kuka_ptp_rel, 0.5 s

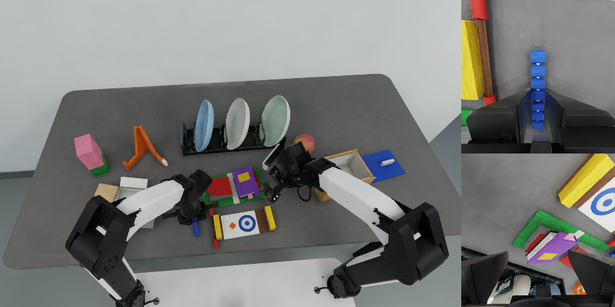R joints 24 86 56 -33 -9 -14, 304 -131 100, 33 34 -88, -67 74 4, 80. L joints -37 99 57 -48 0 -46, 227 130 16, -1 0 -100, -17 99 0, 16. Camera -85 25 878, 55 -3 -83, -6 -100 -1

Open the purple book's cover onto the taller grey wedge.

R: PTP_REL {A1 -14.42, A2 0.67, A3 -20.93, A4 26.01, A5 -30.51, A6 -25.63}
R: GRIP(80.3)
L: GRIP(1.4)
